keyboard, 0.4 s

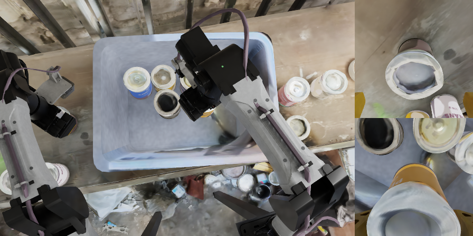R 67 698 178, -4 100 4, 80 0 61, 67. L -331 766 152, -1 100 0, 84 1 -55, 94. Camera 885, 0 98 19, 100 0 0

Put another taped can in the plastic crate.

R> d6 f17 s2 x5 L> d1 f20 s5 k1 l1
